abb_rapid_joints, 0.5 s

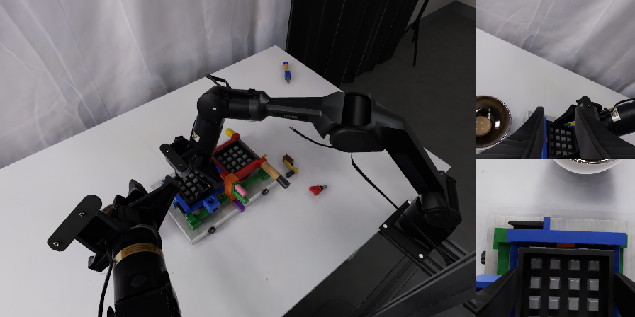R joints 29 136 -122 22 68 -62, 385 78 85, -1 40 -92, 100 4 1, 84. L joints -19 49 -35 4 10 -39, 295 215 290, 91 -23 -36, -2 -86 51, 26. Camera 0 227 697, 49 -37 -79, -60 -80 0
T_ROB_R: MoveAbsJ [29.2,136.2,-121.7,21.8,67.9,-61.8], vmax, fine, tool0;
T_ROB_R: g_MoveTo 83.8;
T_ROB_L: MoveAbsJ [-18.9,48.8,-34.9,4.2,10.5,-39.1], vmax, fine, tool0;
T_ROB_L: g_MoveTo 26.2;

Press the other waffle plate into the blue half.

T_ROB_R: MoveAbsJ [29.3,136.0,-121.3,21.5,67.6,-61.4], vmax, fine, tool0;
T_ROB_R: g_MoveTo 98.8;
T_ROB_L: g_MoveTo 25.3;
